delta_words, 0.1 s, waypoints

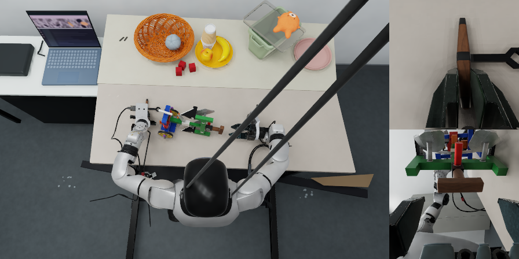R 165 961 307, -100 3 7, 3 100 -9, 77. L -216 1035 420, -2 64 77, 100 7 -3, 12. Camera 1046, 1 95 31, 100 -1 0

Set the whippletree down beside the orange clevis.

R right 0 tipaway 0 open 1 L left 1 up 48 away 3 tipaway 0 close 12
